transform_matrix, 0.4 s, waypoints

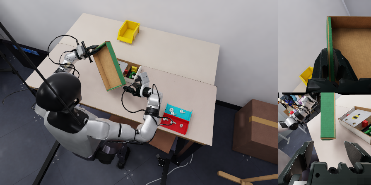R 284 -124 168, 16 93 -32, 80 -32 -51, 62. L 410 105 238, 61 -76 22, -59 -62 -53, 9. Camera -145 -360 937, 46 19 -86, 38 -92 0
right matrix: 0.581 0.798 0.160 0.284 0.177 -0.315 0.932 -0.124 0.795 -0.513 -0.324 0.168; gripper: 0.062
left matrix: -0.534 -0.588 0.608 0.410 -0.193 -0.616 -0.764 0.105 0.823 -0.525 0.215 0.238; gripper: 0.009

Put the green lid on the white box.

right matrix: 0.578 0.803 0.145 0.286 0.186 -0.303 0.935 -0.105 0.795 -0.513 -0.324 0.161
left matrix: -0.535 -0.588 0.607 0.410 -0.191 -0.615 -0.765 0.105 0.823 -0.525 0.217 0.238; gripper: 0.000
